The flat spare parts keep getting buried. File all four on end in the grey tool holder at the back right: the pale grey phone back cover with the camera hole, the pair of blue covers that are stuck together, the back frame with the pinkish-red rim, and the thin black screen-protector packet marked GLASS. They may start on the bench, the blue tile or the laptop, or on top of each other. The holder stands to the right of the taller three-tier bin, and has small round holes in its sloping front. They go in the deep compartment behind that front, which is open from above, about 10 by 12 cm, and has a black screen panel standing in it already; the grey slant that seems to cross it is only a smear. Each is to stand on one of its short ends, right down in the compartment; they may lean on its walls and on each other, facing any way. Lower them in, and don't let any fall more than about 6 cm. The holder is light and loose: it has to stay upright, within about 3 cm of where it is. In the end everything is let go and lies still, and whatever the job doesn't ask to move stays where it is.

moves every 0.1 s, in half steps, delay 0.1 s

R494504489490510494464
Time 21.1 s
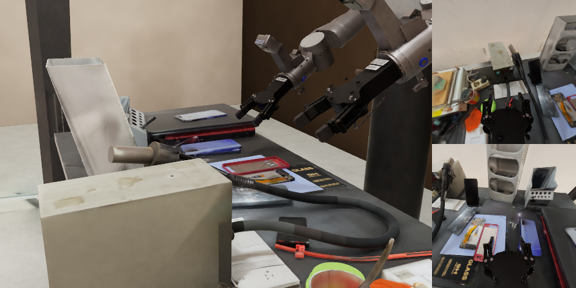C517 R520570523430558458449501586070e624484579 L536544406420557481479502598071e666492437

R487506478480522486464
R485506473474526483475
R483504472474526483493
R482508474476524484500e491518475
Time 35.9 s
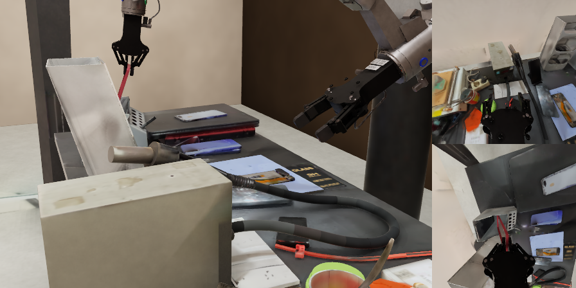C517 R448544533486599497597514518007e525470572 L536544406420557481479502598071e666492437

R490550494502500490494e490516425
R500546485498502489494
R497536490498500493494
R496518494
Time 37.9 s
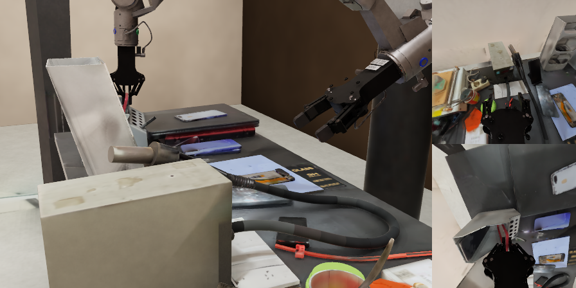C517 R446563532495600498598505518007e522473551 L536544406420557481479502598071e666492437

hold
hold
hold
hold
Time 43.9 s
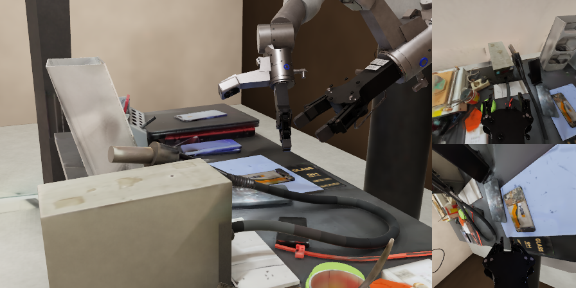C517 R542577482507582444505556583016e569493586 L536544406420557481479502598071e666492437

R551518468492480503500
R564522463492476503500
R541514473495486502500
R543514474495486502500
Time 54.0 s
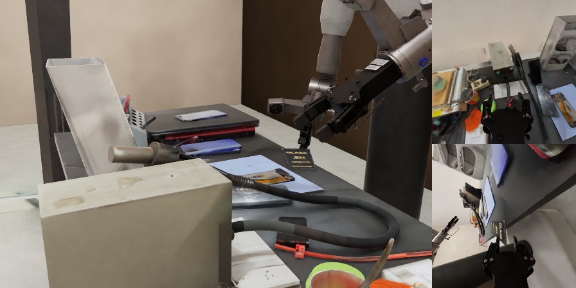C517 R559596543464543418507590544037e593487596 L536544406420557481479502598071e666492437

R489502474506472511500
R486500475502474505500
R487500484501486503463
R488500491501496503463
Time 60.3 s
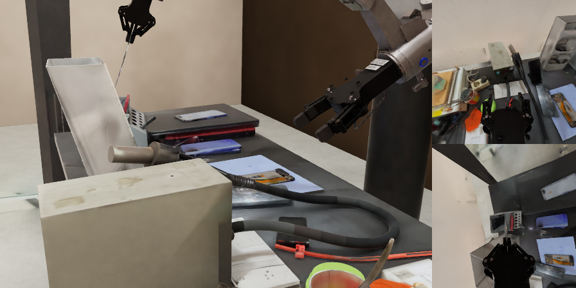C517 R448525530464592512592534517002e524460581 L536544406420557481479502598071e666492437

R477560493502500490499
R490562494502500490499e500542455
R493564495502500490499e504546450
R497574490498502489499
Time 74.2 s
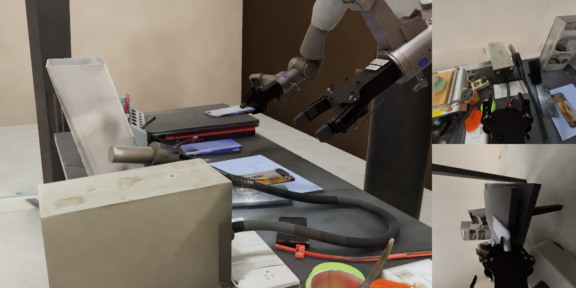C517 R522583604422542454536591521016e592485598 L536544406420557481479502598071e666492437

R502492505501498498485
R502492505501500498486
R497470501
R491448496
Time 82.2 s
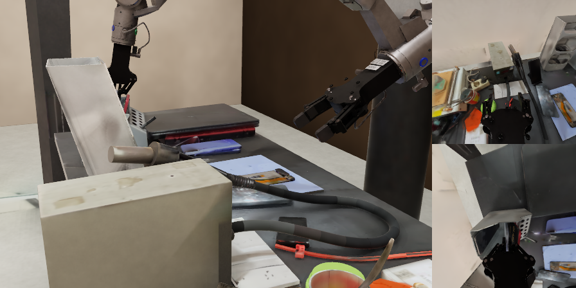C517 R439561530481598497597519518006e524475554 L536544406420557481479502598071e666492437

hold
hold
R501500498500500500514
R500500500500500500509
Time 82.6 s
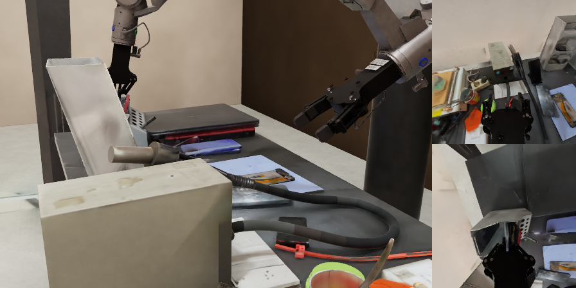C517 R439561530481598497596519518006e524475554 L536544406420557481479502598071e666492437

R500500500500500500506
hold
R504478501
R508458501
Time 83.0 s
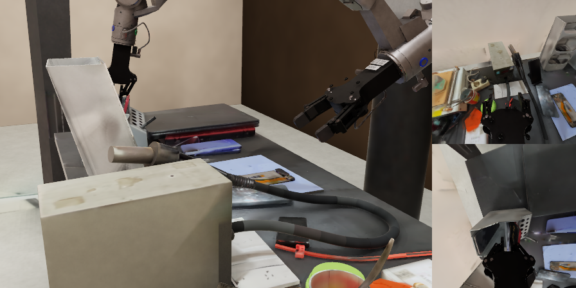C517 R439560529481598497597519518014e524476555 L536544406420557481479502598071e666492437

R509436506
R512424507
R505452504
R499484504
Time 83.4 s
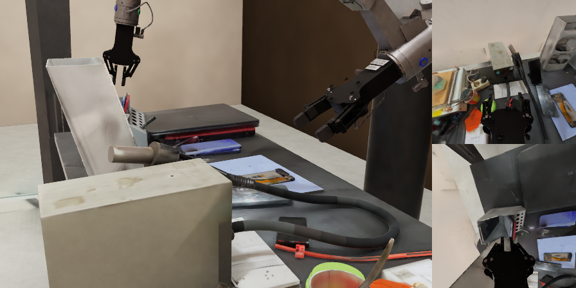C517 R442548529481598497596519518014e526476562 L536544406420557481479502598071e666492437

hold
hold
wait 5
R528508505498496510500
R557514509495494519500
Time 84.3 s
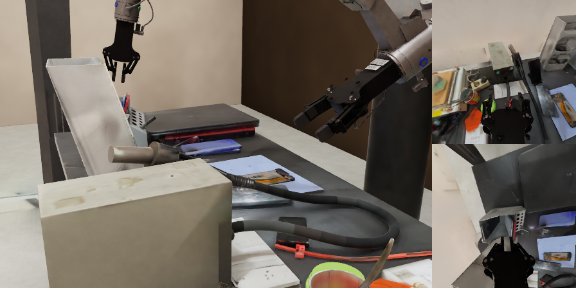C517 R442547530479598497596521518014e528477565 L536544406420557481479502598071e666492437

R575524516494490521500
R550520515497494512500
R551520513497494512500
R556518511494494521500
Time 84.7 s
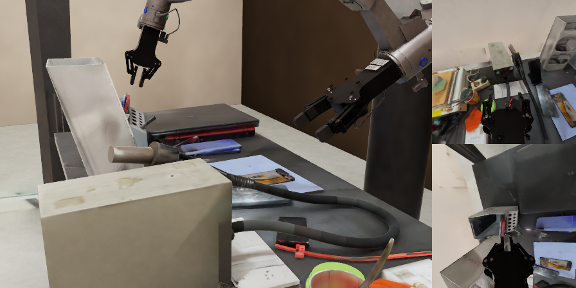C517 R452550532469595493592532521014e539483578 L536544406420557481479502598071e666492437

R575530516496492522500
R573542516496492520500e602524546
R568550512496494522500e604526530
R568554507492496520500
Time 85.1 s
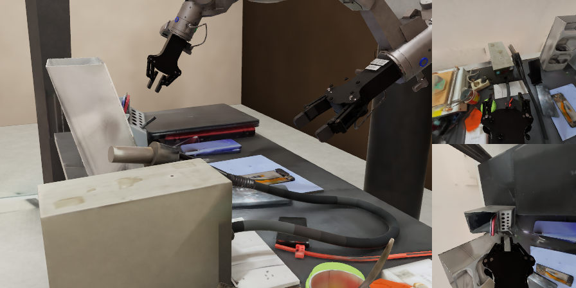C517 R462554534453587487584549524014e555486589 L536544406420557481479502598071e666492437

R558566505493498519500
R543574506495500517500
R538574502496502516500
R530554501496500509500e543520483
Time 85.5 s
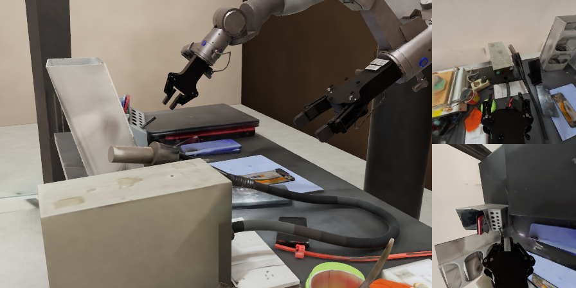C517 R471564535439577482574564522014e571489592 L536544406420557481479502598071e666492437

R522548500498500506500e532520478
R508542501497504507500
R510540497498502506500
R508534497498500506500
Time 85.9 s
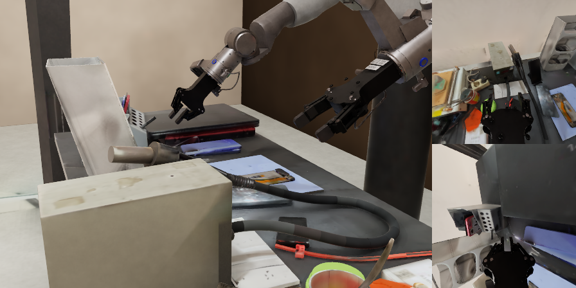C517 R474574535433572481569570520014e578493589 L536544406420557481479502598071e666492437

R505528498
R507524498499502502500
R504516495499502504500
R504514495
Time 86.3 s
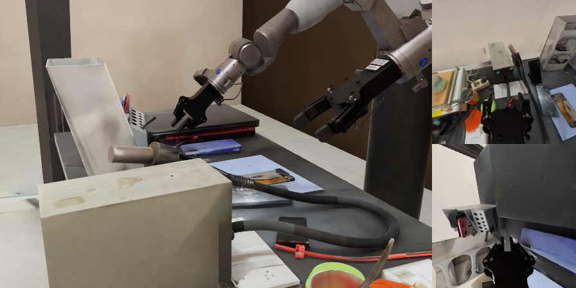C517 R475579535430569481566572519014e579495586 L536544406420557481479502598071e666492437

R503514497499500502500
R501514496
R501514496499500504500
R500508496
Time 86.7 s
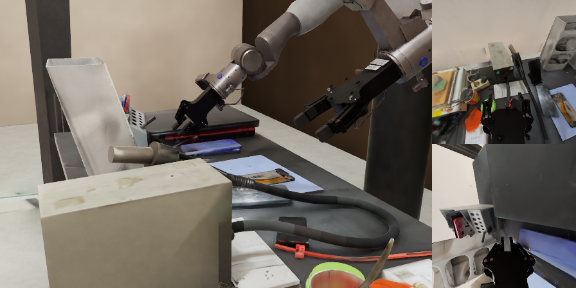C517 R476582535429568481565574518014e580496585 L536544406420557481479502598071e666492437

R503506497
R501502496
R501502496
R501502496
R501502496
hold
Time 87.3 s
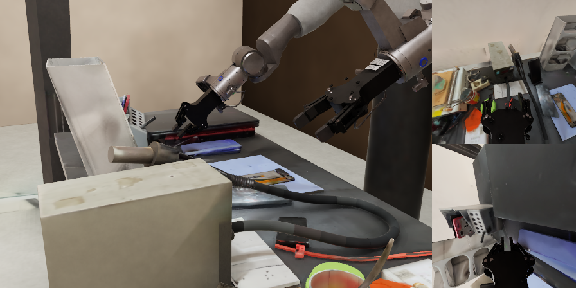C517 R476583535428567481564574518014e580496584 L536544406420557481479502598071e666492437

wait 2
R494516498
R488532497
R484540496
R484540496
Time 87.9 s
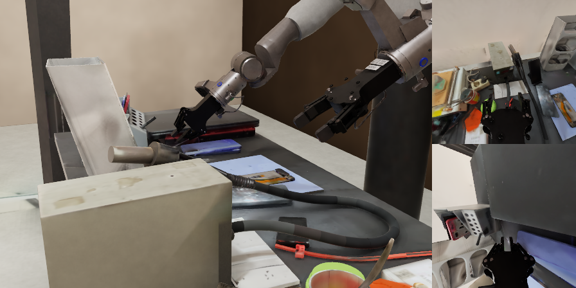C517 R475586534428567481564574518014e579497582 L536544406420557481479502598071e666492437

R492528499
R502516501
R511506504
R521504506
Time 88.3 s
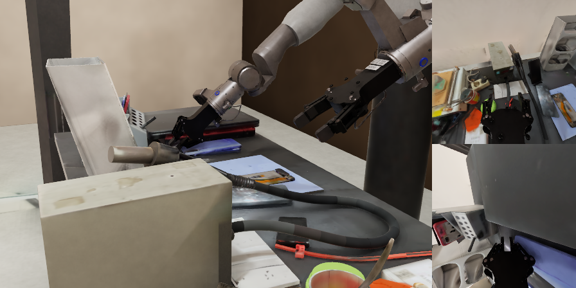C517 R474592534428567481564575518014e577499578 L536544406420557481479502598071e666492437

R548504514
R567504522
R552504520
R554504521
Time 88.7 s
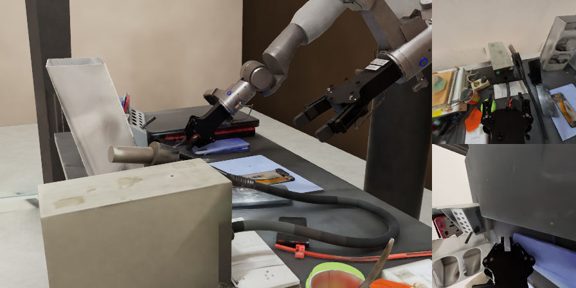C517 R481592535428566480564575518013e582498581 L536544406420557481479502598071e666492437

R566504524e554488517
R553506519e543490510
R554504517
R566502519
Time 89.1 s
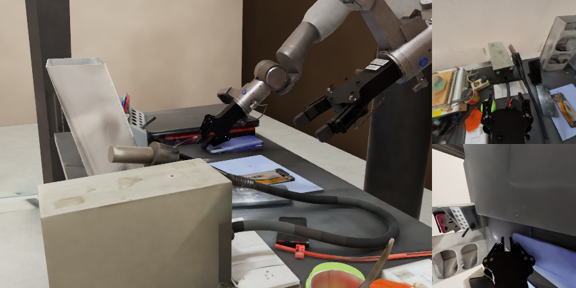C517 R492592538428566480564575518013e591496584 L536544406420557481479502598071e666492437

R555504519
R552504520
R564502523
R553504519
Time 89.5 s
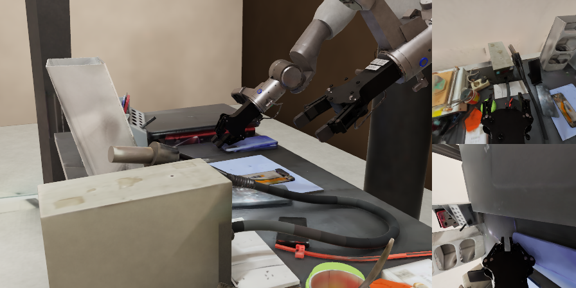C517 R501592540428566480564575518013e597493587 L536544406420557481479502598071e666492437

R539504515
R535502516
R528468515
R517434511500502500500e538462530
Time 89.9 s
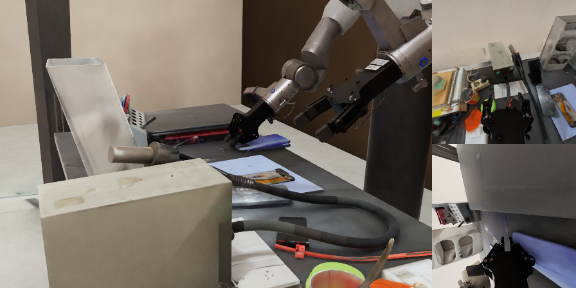C517 R511591543428567480564575518013e603489589 L536544406420557481479502598071e666492437

R533446515498500506500e546462520
R560480523496500509500
R575502527498498506500
R575504529500498506532
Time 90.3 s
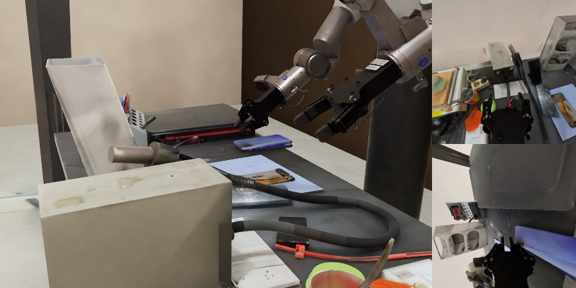C517 R518583546425562479560578516013e611482593 L536544406420557481479502598071e666492437

R575504529500500506532
R577508528499500504521
R575506527498498506500
R575504529499498508500
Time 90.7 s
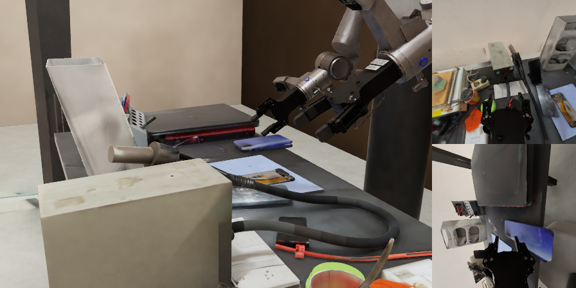C517 R532582550421557477555582516044e618477594 L536544406420557481479502598071e666492437

R573506528500500506500e536482486
R574508525500500506500e535486482
R571508528499500508500
R566512528498500506500
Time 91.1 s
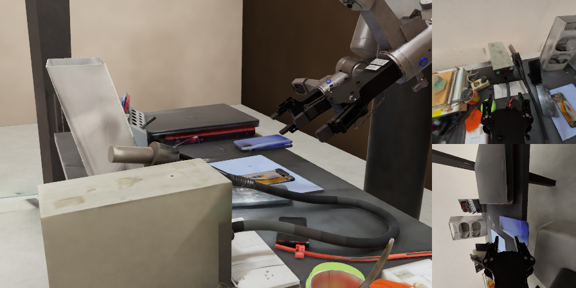C517 R546583555418551475548586515044e624474591 L536544406420557481479502598071e666492437

R545510517
R524522509499500502500
R511530504500500506500
R507532503500500506500
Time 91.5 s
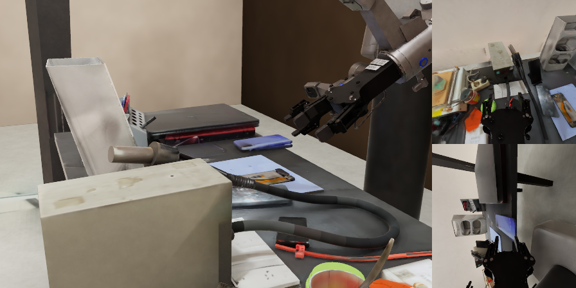C517 R553585558416548474546588514044e625475589 L536544406420557481479502598071e666492437

R502526501
R501522503499500504500
R502516501
R502514501
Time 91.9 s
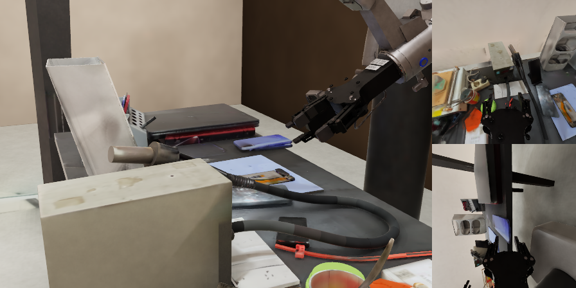C517 R555590558415545473542590513044e623481585 L536544406420557481479502598071e666492437

R500512500499500502500
R502512501
R502512501499500502500
R500510500
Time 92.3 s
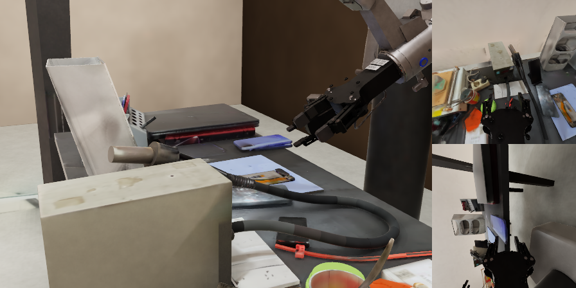C517 R556593559414543473541590513044e622483583 L536544406420557481479502598071e666492437

R500506500
hold
hold
hold
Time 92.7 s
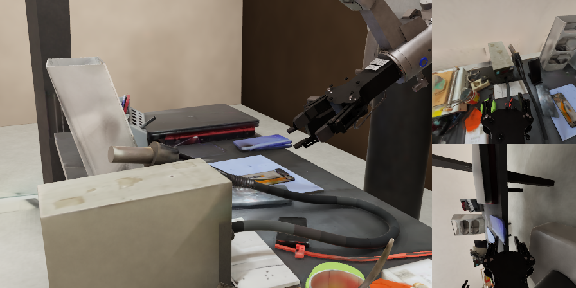C517 R556594559414543473541590513044e621485582 L536544406420557481479502598071e666492437

R481502495499498502500
R462504492
R452504492
R449502493502496501500
R463498496501498503460
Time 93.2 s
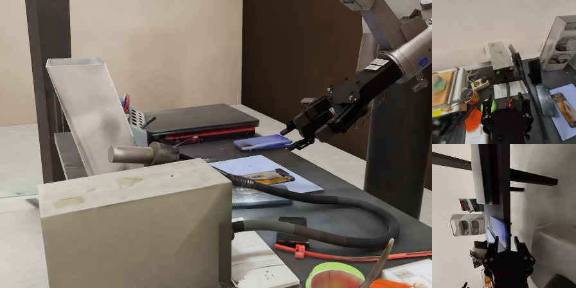C517 R551595557414543472541590513044e619486582 L536544406420557481479502598071e666492437

R477496498499500502460
R491494501500500500468
R495492502500500500480
R500492506500500500480
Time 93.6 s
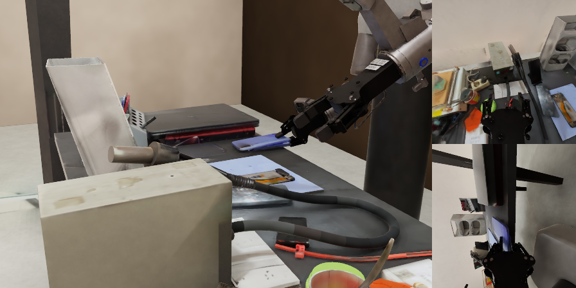C517 R545594556414542471540591513020e617486583 L536544406420557481479502598071e666492437

R500492506503500499481
R494468504
R487446501
R483432500500500500482
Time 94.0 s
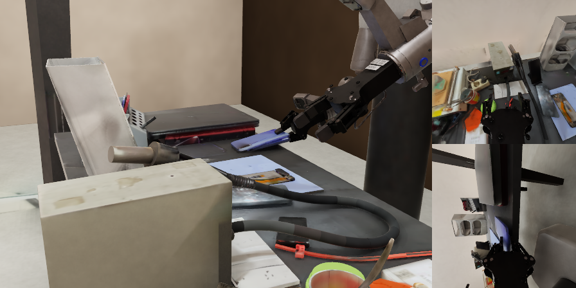C517 R544590555414543471540590514017e619483586 L536544406420557481479502598071e666492437

R481430499501500498484
R468424494502500494486e526444534
R453418488504500491488e519442533
R466444493501500496488
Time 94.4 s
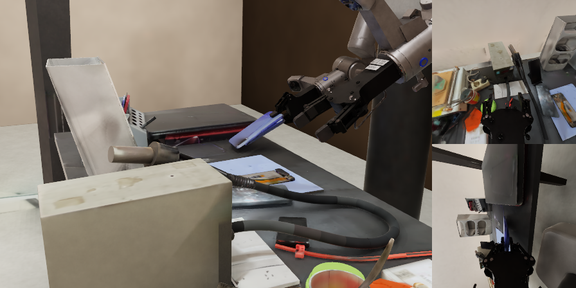C517 R539576554416547472544589514013e624474592 L536544406420557481479502598071e666492437

R488476497499500502488
R500498504
hold
hold
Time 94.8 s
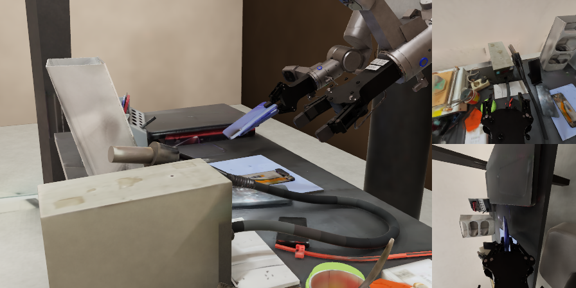C517 R536571553416547472545588515013e624470595 L536544406420557481479502598071e666492437

R464474494504502491490
R429450485507504483490
R405426474503504486490
R407428474504504484490
R407428474504502484490
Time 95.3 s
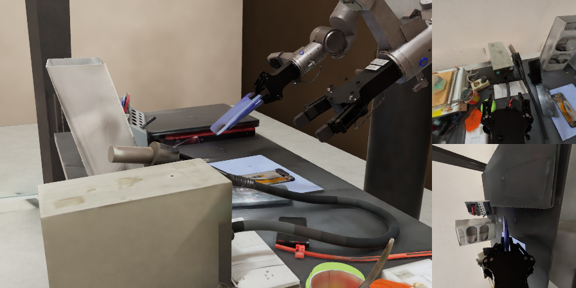C517 R524564551423559477557581516013e621468599 L536544406420557481479502598071e666492437

R401424472503502486490
R401426474503504486490e445540504
R399424471503504486490e432550497
R397422473503504488490
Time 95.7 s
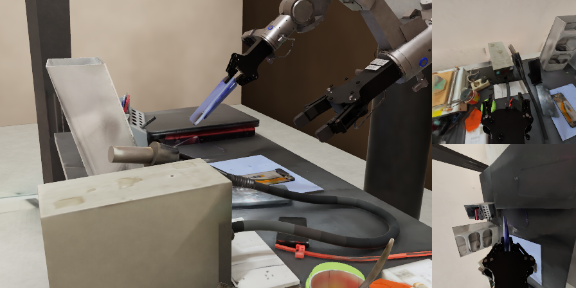C517 R507552546432571482569570517013e609473602 L536544406420557481479502598071e666492437

R395420472504504489490
R396422474504504489490
R396420470503504488490
R396424474505504487490
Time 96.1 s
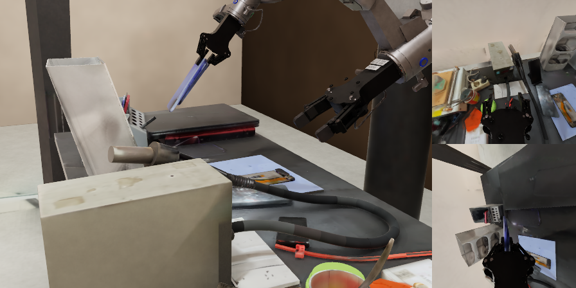C517 R490539542442580487579560517013e588482601 L536544406420557481479502598071e666492437

R394422474505504487490
R394422476505504487490
R394420476503506488490e338436486
R431446484e395436504
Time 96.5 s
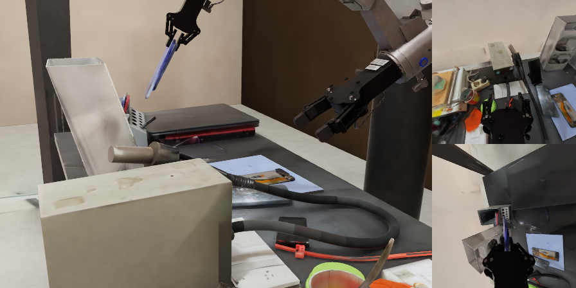C517 R474528538452587491586549516013e562484595 L536544406420557481479502598071e666492437

R464470510505502504490
R495496502
hold
hold
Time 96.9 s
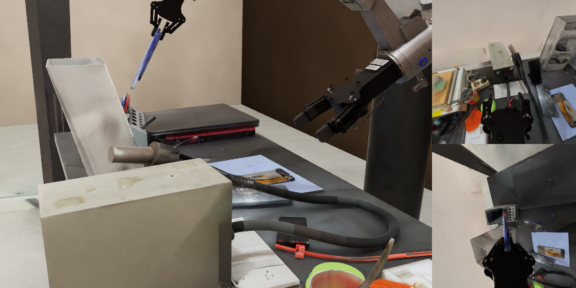C517 R466522536454588492587547515013e548476595 L536544406420557481479502598071e666492437

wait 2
R470498495502500494490
R442494488504500491490
R425484484503500493490
R423486483501500492490
R423492483502500490490
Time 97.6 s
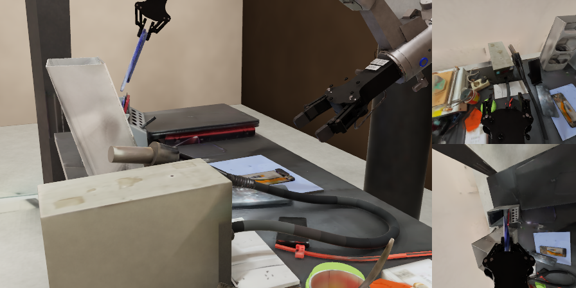C517 R456522534460592494590540516013e538471591 L536544406420557481479502598071e666492437

R429494483502500490490
R442518484501498492490
R452542486502500490490
R470546488502500490490
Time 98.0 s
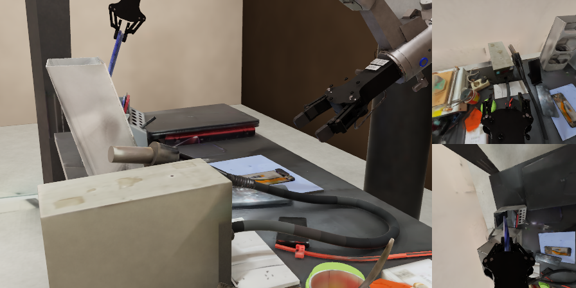C517 R443524532467594495593533517013e528467581 L536544406420557481479502598071e666492437

R480550490501500492490e489526446
R486562492501500492490e496532445
R498560489497500490490
R495558491499500491490
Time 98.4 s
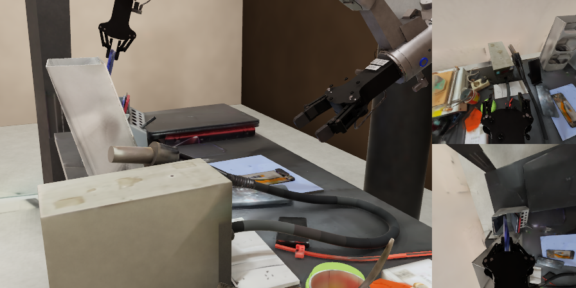C517 R439535531473596496595527517013e525471570 L536544406420557481479502598071e666492437

R490564494502500490490
R492554493501500492490
R497544492500500494490e497512454
R496542494e499512454
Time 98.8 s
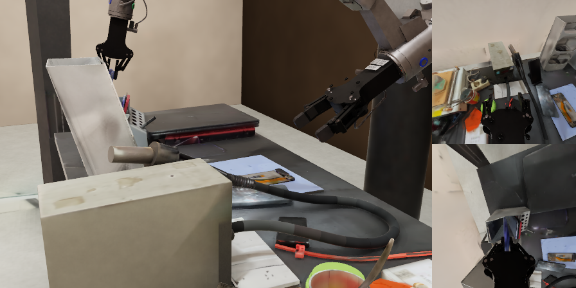C517 R437546531479598498596522517013e523471562 L536544406420557481479502598071e666492437

R501542487498500495490
R502536494
R500524494
R502520494
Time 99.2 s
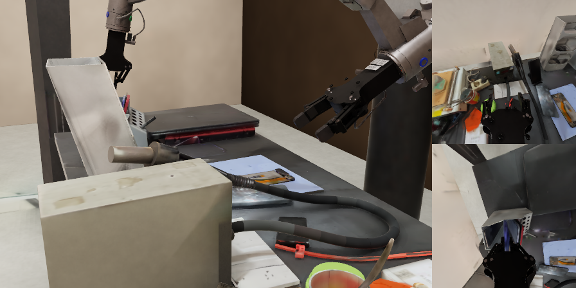C517 R436553530481598497597519517013e522472556 L536544406420557481479502598071e666492437

R502516494
R501514496
R500512496
R501512496
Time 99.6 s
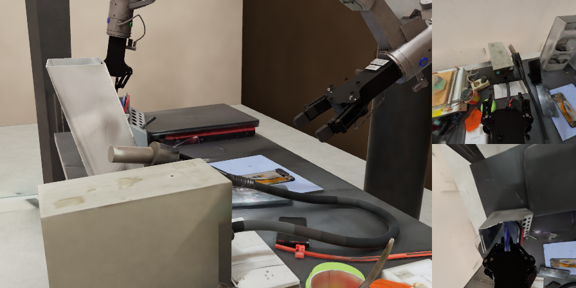C517 R437556530481598497597519517013e522473554 L536544406420557481479502598071e666492437

R502512494
R502512494e502504484
R502508494e501504486
R504504491
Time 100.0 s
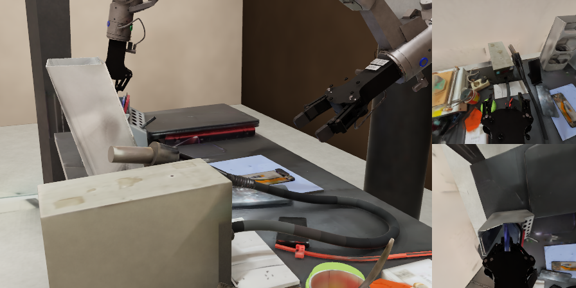C517 R436558531480598498597520517013e522473552 L536544406420557481479502598071e666492437

R504502495
R503502497
R501502496
hold
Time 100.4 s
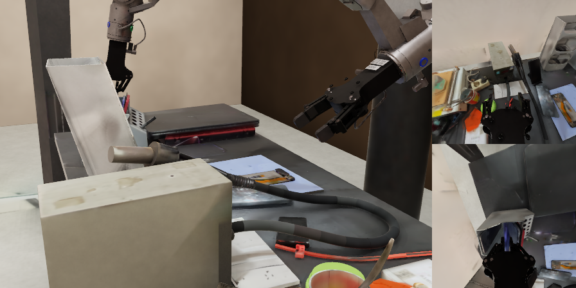C517 R437559530481598497597519517013e522473552 L536544406420557481479502598071e666492437

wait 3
R501500498500500500514
R500500500500500500509
R500500500500500500507
hold
R504478500
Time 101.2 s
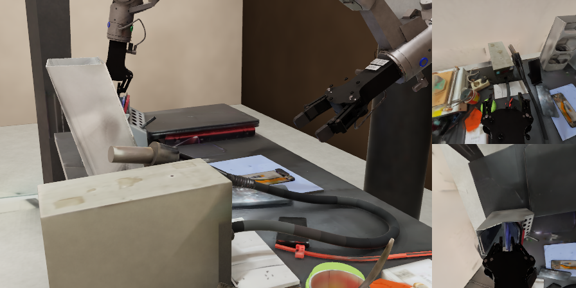C517 R437559530481598497597519517022e522473552 L536544406420557481479502598071e666492437

R508458501
R510438506499500502540
R516430508499500502540
R531430514496500511537
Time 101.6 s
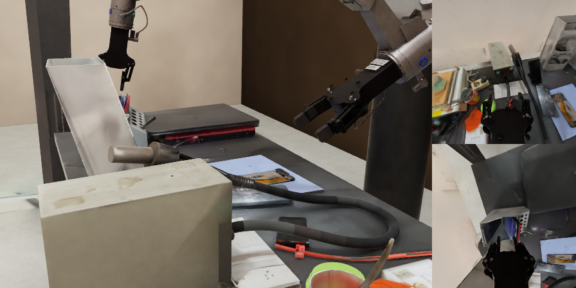C517 R439549529481598497597519517043e525475559 L536544406420557481479502598071e666492437

R547434523493500519517
R563442531495498519507
R567444533496498522500
R541468522499498514500
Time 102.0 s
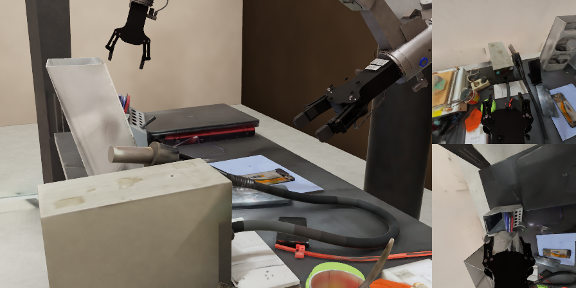C517 R448535533469595492593532515069e534478577 L536544406420557481479502598071e666492437

R519494512
R506502502
hold
hold
